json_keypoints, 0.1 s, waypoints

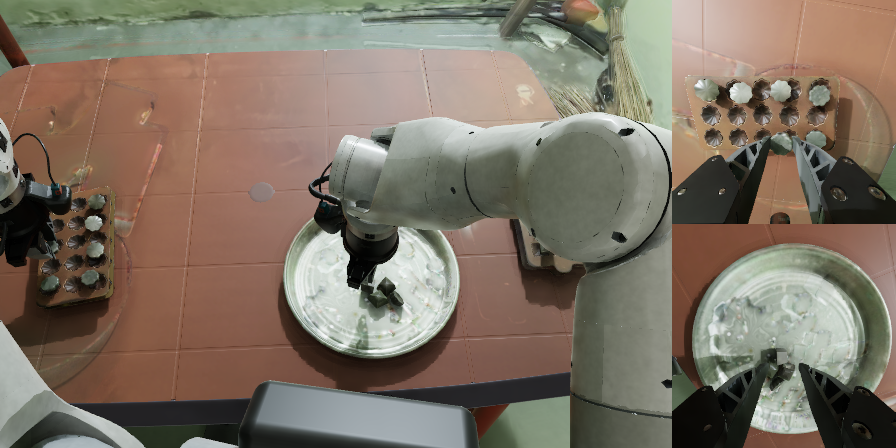R 405 4 64, 0 0 -100, 98 -21 0, 39. L 367 511 79, 0 -1 -100, -95 -32 0, 25. Camera 5 2 856, 51 7 -85, 14 -99 0
{"right": {"points": [405.5, 3.6, 183.7, 376.5, 10.0, 63.7, 434.4, -2.6, 63.7]}, "left": {"points": [367.4, 511.7, 199.0, 346.1, 503.8, 79.0, 388.9, 518.3, 79.0]}}

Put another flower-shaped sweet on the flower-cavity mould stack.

{"right": {"points": [406.4, 3.0, 184.3, 377.3, 9.2, 64.2, 436.3, -3.8, 64.4]}, "left": {"points": [367.3, 517.2, 199.0, 358.4, 513.5, 78.9, 377.3, 520.2, 79.0]}}
